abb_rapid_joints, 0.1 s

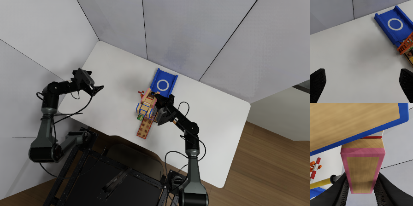R joints 19 87 -66 -95 -45 19, 340 -19 357, 37 89 -25, 53 2 85, 31. L joints 25 67 -58 -41 59 64, 312 322 300, 65 -29 -71, -41 -91 0, 98. Camera 153 -96 1151, 20 10 -97, 42 -91 0
T_ROB_R: MoveAbsJ [18.7,86.5,-65.7,-94.8,-45.0,19.3], vmax, fine, tool0;
T_ROB_R: g_MoveTo 30.9;
T_ROB_L: MoveAbsJ [25.0,67.4,-58.1,-41.0,59.3,63.6], vmax, fine, tool0;
T_ROB_L: g_MoveTo 98.3;

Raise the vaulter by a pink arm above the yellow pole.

T_ROB_R: MoveAbsJ [18.6,87.3,-63.8,-91.9,-44.9,15.0], vmax, fine, tool0;
T_ROB_R: g_MoveTo 0.0;
T_ROB_L: g_MoveTo 98.7;
